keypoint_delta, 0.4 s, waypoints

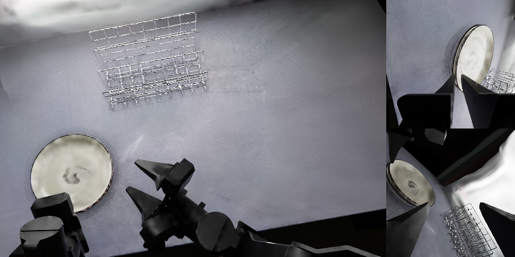R -107 624 136, -81 0 59, 31 -84 43, 79. L -240 694 66, -15 77 62, -18 -64 75, 10. Camera 757, 0 94 35, 100 0 0

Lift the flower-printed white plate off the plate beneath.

R500501500499503498502495502 L496523519499502496498497503
